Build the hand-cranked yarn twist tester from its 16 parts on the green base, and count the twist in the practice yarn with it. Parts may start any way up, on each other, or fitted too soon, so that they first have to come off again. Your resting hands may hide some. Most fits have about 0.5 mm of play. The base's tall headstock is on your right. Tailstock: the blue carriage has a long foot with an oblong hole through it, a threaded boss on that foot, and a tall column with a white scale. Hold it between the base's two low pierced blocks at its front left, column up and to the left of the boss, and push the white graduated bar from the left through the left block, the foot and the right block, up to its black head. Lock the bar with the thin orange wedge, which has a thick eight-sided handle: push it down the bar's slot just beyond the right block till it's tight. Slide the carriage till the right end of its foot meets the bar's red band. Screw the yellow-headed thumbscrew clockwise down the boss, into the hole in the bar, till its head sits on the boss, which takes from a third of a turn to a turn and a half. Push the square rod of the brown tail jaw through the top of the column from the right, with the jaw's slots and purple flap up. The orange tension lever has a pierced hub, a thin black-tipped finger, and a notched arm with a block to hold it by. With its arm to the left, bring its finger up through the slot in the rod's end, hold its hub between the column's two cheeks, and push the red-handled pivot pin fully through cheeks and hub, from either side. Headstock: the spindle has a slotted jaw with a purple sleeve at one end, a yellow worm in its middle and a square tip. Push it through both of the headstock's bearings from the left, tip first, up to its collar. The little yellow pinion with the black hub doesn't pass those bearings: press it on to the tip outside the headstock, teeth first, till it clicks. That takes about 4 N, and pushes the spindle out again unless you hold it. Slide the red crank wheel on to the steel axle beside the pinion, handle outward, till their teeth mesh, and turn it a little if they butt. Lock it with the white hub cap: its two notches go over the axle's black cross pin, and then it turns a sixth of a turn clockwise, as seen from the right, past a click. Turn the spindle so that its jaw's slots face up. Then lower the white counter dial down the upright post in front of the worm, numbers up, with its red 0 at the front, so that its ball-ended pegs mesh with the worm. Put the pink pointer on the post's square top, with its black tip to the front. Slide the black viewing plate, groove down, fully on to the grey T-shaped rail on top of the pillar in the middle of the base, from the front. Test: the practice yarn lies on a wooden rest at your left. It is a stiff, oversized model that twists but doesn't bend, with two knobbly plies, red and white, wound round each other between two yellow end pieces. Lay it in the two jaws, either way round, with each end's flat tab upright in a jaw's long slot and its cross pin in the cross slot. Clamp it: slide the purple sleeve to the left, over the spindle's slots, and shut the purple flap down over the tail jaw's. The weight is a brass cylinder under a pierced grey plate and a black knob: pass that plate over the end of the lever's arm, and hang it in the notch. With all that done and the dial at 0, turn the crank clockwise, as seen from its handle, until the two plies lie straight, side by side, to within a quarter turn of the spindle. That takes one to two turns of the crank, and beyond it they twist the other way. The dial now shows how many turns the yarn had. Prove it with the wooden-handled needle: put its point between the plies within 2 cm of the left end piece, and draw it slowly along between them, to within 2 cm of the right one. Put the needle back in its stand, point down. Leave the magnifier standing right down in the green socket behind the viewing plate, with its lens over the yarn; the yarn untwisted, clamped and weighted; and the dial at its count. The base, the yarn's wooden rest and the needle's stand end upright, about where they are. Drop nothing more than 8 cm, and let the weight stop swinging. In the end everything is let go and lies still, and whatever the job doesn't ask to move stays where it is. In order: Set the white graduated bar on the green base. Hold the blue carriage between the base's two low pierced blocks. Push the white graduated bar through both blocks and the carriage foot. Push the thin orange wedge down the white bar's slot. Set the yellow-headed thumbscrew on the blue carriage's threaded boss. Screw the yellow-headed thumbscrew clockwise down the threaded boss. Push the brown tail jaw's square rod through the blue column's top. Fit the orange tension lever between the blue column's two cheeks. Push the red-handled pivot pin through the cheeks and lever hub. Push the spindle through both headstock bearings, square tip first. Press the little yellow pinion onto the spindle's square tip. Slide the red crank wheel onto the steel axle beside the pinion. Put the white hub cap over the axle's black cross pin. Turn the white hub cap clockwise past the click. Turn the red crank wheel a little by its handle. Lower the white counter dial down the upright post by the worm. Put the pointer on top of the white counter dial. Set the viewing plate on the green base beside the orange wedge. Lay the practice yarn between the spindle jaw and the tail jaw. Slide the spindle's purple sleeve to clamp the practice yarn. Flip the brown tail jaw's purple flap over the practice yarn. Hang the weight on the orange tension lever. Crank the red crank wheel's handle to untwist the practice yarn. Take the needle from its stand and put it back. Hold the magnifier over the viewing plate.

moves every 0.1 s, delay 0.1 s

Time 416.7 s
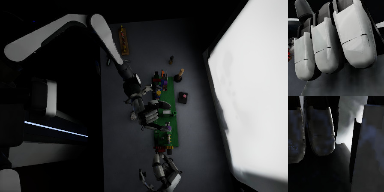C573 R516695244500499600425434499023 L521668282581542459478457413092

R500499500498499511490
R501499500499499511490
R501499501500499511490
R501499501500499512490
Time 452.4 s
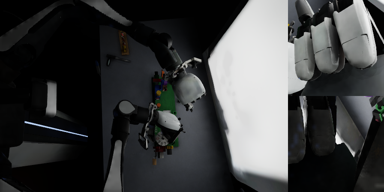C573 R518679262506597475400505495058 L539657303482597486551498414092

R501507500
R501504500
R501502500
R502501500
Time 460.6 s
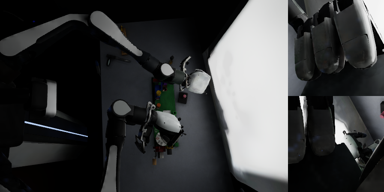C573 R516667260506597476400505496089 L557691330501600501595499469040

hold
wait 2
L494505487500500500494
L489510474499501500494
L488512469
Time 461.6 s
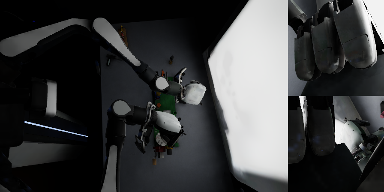C573 R516667260506597476400505496089 L552698318501600499595499468035

L497513495
L499513500
L500513502
L499512502
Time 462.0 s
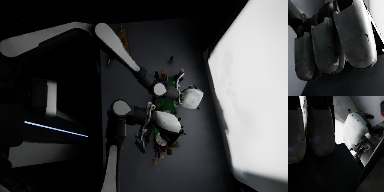C573 R516667260506597476400505496089 L551702316501600499595499468035

L499509500
L499509499
L500509500
L499509501
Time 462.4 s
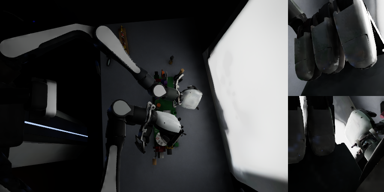C573 R516667260506597476400505496089 L551706316501600500595499468035

L499508501
L499505500
L499502500
hold
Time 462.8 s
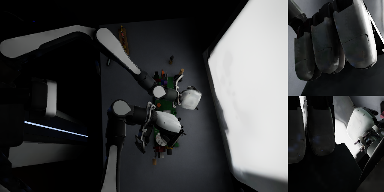C573 R516667260506597476400505496089 L551708316501600500595499468035

hold
hold
L500501501501500500467
L500501501501500500467
L500501499500500500482
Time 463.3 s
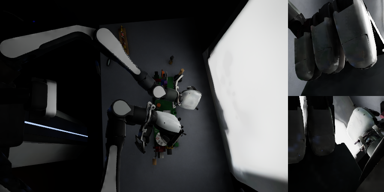C573 R516667260506597476400505496089 L551708316501600500595499468017

L500500500500500500491
L500500500500500500491
L500500500500500500491
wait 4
R491497495508506508500
R482493489517512517500
R486486485521516518500
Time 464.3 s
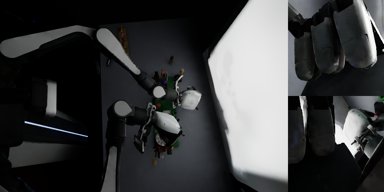C573 R512668260494598482400494499089 L551708316501600500595499468013

R494483483521517517500
R495485483521518518500 L500486500
R496488484522519518500 L500473500
R497489483522519518500 L492458483499502500491
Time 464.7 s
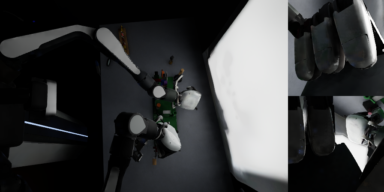C573 R504664256464593513408463513089 L551706316500600501595500467013

R497491483521519519500 L484450471499505499491
R497492482521519519500 L474454455497509500491
R497493483521519519500 L468459447497513500491
R496494482521519520500 L466463444498514500491
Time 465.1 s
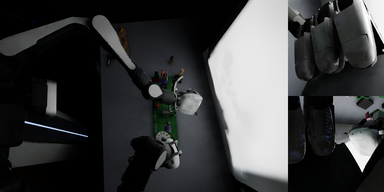C573 R499661253447570548427433516089 L544689305501600502592500460013

R496496481520519520500 L466465444498513500491
R496497480519519520500 L466465444498513500491
R494499479519519521500 L465466444499513500491
R492499479519519521500 L464469440499514500491
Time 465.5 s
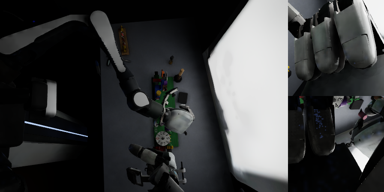C573 R495657251444533576454411505089 L532676284501600501583500444013

R491501477517519521500 L463472437499515500491
R487501474517519522500 L471489451499512500491
R484502472516518522500 L479505465499507500491
R491507476506512513500 L488510483500503501491
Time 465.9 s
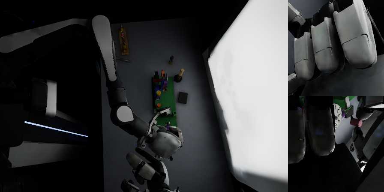C573 R488653247457490590483403481089 L520668263502600499572498431013

R498512481497506505500 L496506496
R501505492498503501500
L503498502
L502498501
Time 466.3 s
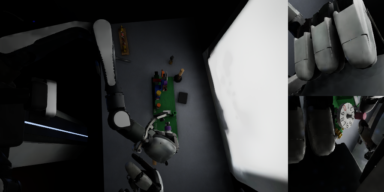C573 R487655242465485593489403480089 L517671261500600500571500429013

L502498501
L501498501
hold
hold
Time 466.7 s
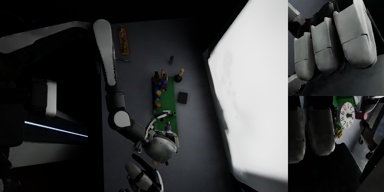C573 R487655242466485593489403481089 L518670261500600500571500430013

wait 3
R510512490502490491500
R520524480504480482500
R527530480503479480500
R526527485503479481500
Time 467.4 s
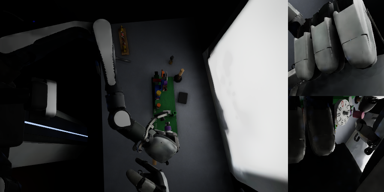C573 R491660235447489584476407473089 L518670261500600500571499430013

R523524489505478481500
R521523490505478481500
R523526486504478481500
R526529482504477481500
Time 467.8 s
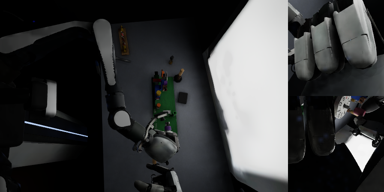C573 R499670228421505562460419456089 L518670261500600500571499430013

R517520490502488490500
R507508501
R500502504
R499501503
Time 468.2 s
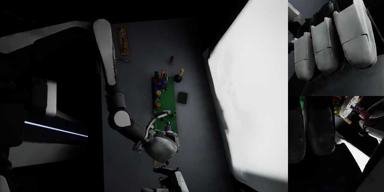C573 R505676224414515549457426448089 L518670261500600500571499430013

hold
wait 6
L500503500501500499491
L500506501
L500507501501501499491
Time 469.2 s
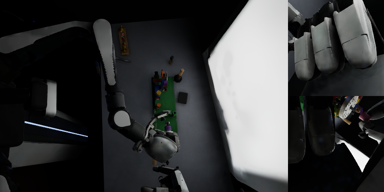C573 R505676224414514549458426447089 L518670261502600500571499430013

L499506501
L499503500
hold
hold
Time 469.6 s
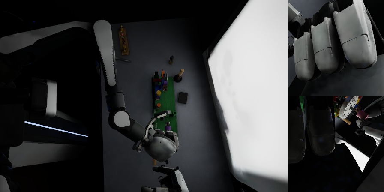C573 R504676224414514549458426447089 L518672262502600501571499430013

hold
L500502498
L499504498
L499503498
L499502499
hold
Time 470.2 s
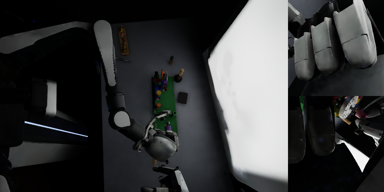C573 R504676224414514549458426447089 L518672262502600501571499430013

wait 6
L500503500
L500505500
L500507500
L500506500
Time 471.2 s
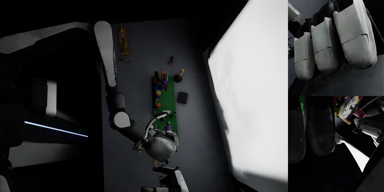C573 R504676224414514549458426447089 L518674261502600501571499430013

L499506500
L499508501
L500500500
L500500500
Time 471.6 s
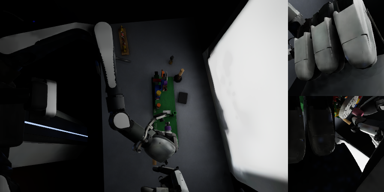C573 R504676224414514549458426447089 L518675261503600501571499430013

hold
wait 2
L500501501
L500501502500500499491
L500504503
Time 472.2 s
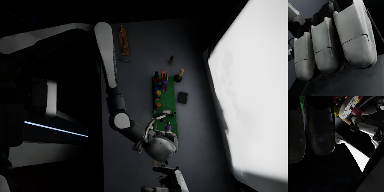C573 R504676224414514549458426447089 L518675261502600501571499430013

L501505503
L501506502
L500507502
L500506502
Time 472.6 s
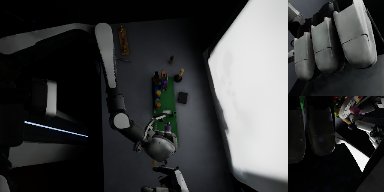C573 R504676224414514549458426447089 L518677261503600501571498429013

L500504502
L500500500
hold
hold
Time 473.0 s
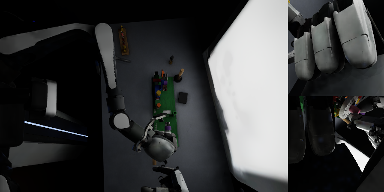C573 R504676224414514549458426447089 L518677261503600501571498429013

hold
hold
L500500500500500500524
L500500500500500500524
L500500500500500500516
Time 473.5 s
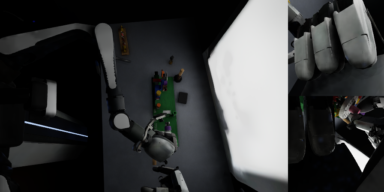C573 R504676224414514549458426447089 L518677261503600501571498430017

L500500500500500500511
L500500500500501500508
L500500500500500500506
L500500500499500500505
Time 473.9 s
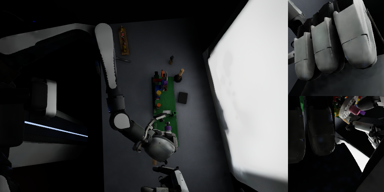C573 R504676224414514549458426447089 L518677261503600501571498429026

hold
hold
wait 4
L500487501
L500473501
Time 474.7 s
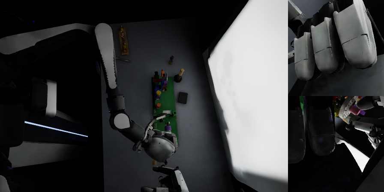C573 R504676224414514549458426447089 L518677261502600500571499429027

L507463512500497499479
L515461524499493499479
L526484544499486500486
L534505557499482500500
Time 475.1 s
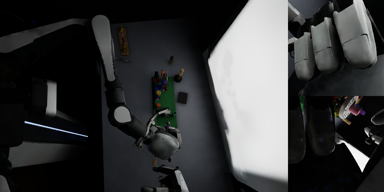C573 R504676224414514549458426447089 L521665266503600500573497432011

L535524563500480501500
L535531563501481501500
L533535559501483501500
L532537555501483501500
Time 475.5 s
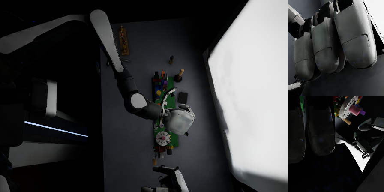C573 R504676224414514549458426447089 L534673287502600499588498452008

L531541553501484500500
L530544550501485500500
L525550543502488501500
L521555535502490501500
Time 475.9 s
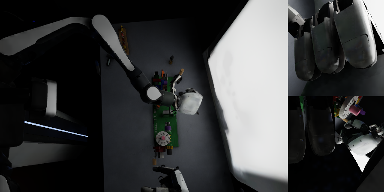C573 R504676224414514549458426447089 L545689308502600499596498473008

L513551520501495500500
L505543507
L501524499
L500508495
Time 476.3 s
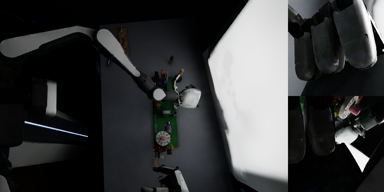C573 R504676224414514549458426447089 L550707317502600500598498480008

L501500496
L502499498
L501499499
hold
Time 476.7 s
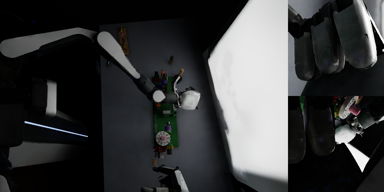C573 R504676224414514549458426447089 L550708316501600500598499479008

L500499498
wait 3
L500503499
L500505500
L500507500
L500507501
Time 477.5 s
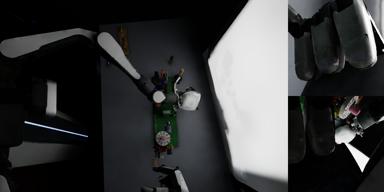C573 R504676224414514549458426447089 L550709315502600500598498479008

L499507501
L499507501
L499506500
L498505501
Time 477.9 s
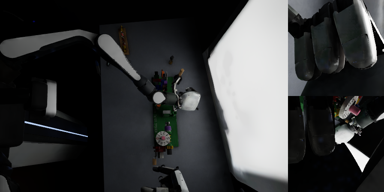C573 R504676224414514549458426447089 L551710315503600500598497479008

L500500500500500500500
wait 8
L504507499
L507509498
L508507497
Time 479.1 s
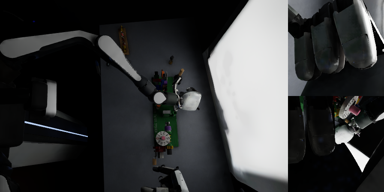C573 R504676224414514549458426447089 L552710315504600501598496479008

L506507495
L502507495
L501509494
L502509494
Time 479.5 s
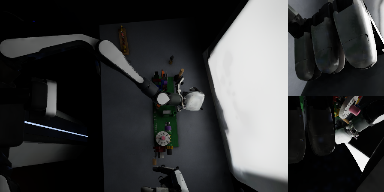C573 R504676224414514549458426447089 L556710315505600501598496480008

L501508494
L501508493
L501508493
L501508492
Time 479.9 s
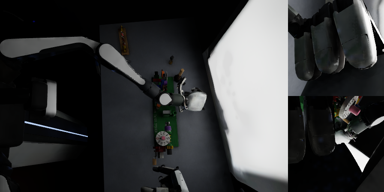C573 R504676224414514549458426447089 L558710315505600502598495480008

L499508493
L497508494
L496508495
L495507494
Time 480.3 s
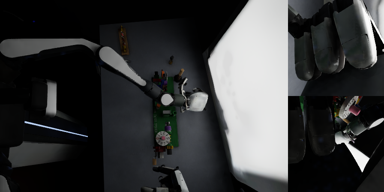C573 R504676224414514549458426447089 L560710314505600502598495480008

L500500500500500500500
L500500500
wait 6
L500488500
L500476500
L499469516499500500540
L501464534500500500540
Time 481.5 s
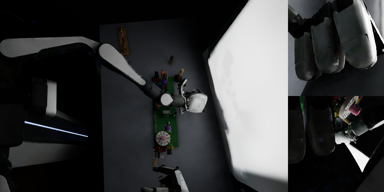C573 R504676224414514549458426447089 L558707312502600500598498478011

L498478560501498501540
L496491575500497501540
L497497554501498500531
L500496529503499499521
